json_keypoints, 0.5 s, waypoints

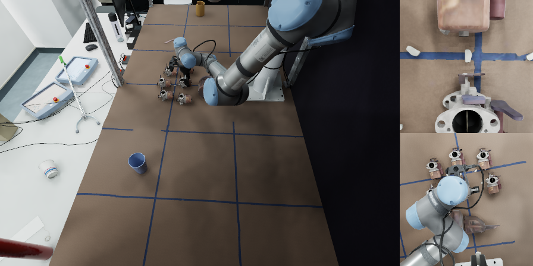R 448 -47 528, -8 5 -100, -17 -99 -3, 7. L 504 -5 26, -9 -2 -100, 0 -100 2, 66. Camera 364 1093 1017, 3 -56 -83, -100 -4 -1
{"right": {"points": [457.6, -52.5, 647.6, 449.8, -33.5, 528.6, 445.3, -59.7, 527.7]}, "left": {"points": [515.5, -1.8, 145.7, 504.1, -47.6, 27.3, 504.1, 38.1, 25.2]}}

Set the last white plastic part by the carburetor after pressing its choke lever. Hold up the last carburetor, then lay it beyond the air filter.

{"right": {"points": [458.2, -53.0, 647.8, 449.1, -36.8, 528.8, 445.7, -56.5, 528.1]}, "left": {"points": [514.9, 2.5, 170.3, 503.6, -49.6, 52.1, 503.5, 48.7, 49.6]}}
